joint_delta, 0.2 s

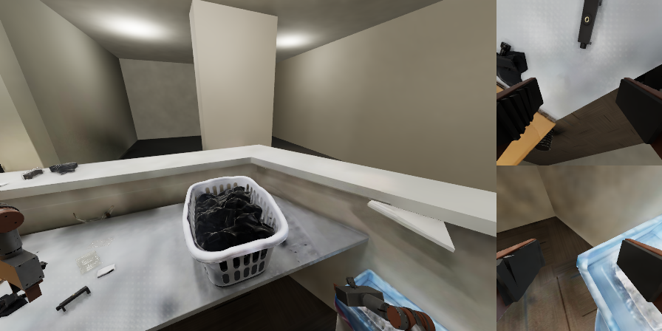R joints -101 79 112 -100 25 45 -11, 663 -445 -69, 75 2 -66, 1 -100 -1, 72. L joints -58 -10 61 -107 -82 94 -7, 502 708 165, -8 5 -99, -30 -95 -3, 72. Torso joints 504. Base. Head 0 21. Camera 136 0 732, 94 0 -35, 0 -100 0

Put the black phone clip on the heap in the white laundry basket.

L500500500500500500500501 B508495491
